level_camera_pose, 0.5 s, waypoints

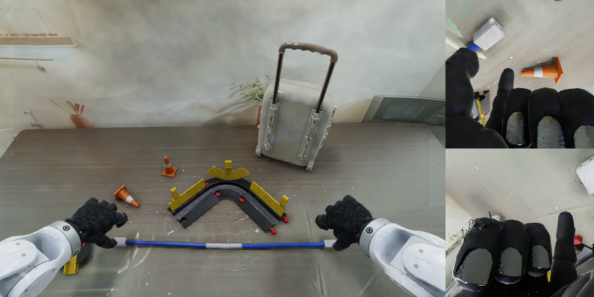R 268 640 278, -12 99 -8, 21 -6 -98, 35, tips 2 -139 201, 4 -178 193, 3 -134 103, 12 -132 88, 23 -131 82. L -296 641 288, 13 99 -7, 4 7 100, 35, tips -38 140 188, -32 177 183, -32 128 99, -19 132 92, -5 139 85. Camera 700, -2 74 67, 100 2 0
R567660320488599492521494402035t500500500i500500500m500500500r500500500l500500500 L426660322513599493504507600035t500500500i500500500m500500500r500500500l500500500

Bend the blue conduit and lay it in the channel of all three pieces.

R570661319487599490517493402038 L426660322513599493504507600038
